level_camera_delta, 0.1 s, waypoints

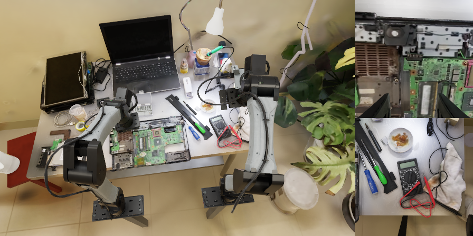R 199 655 462, -5 89 46, 99 -1 13, 98. L -229 867 468, 3 98 20, 98 -6 18, 42. Camera 972, -2 86 51, 100 2 0

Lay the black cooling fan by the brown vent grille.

R500500500500500500500 L430500580503502502527
